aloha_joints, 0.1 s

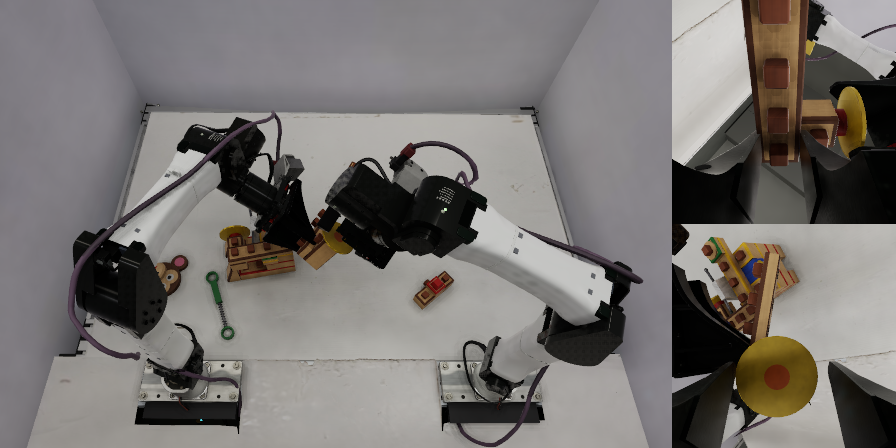R joints 64 88 101 -73 24 92, 181 3 310, 55 25 -80, -35 -80 -49, 77. L joints -21 93 85 -76 60 -21, 194 68 267, -28 -81 -51, 16 -56 81, 31. Camera -167 21 965, 49 -1 -87, 0 -100 1
[-0.369, 1.627, 1.475, -1.322, 1.045, -0.360, 0.34, 1.112, 1.530, 1.767, -1.279, 0.417, 1.613, 0.83]

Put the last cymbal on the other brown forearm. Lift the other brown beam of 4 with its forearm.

[-0.390, 1.571, 1.419, -1.324, 1.007, -0.203, 0.00, 1.130, 1.516, 1.875, -1.394, 0.358, 1.638, 0.83]
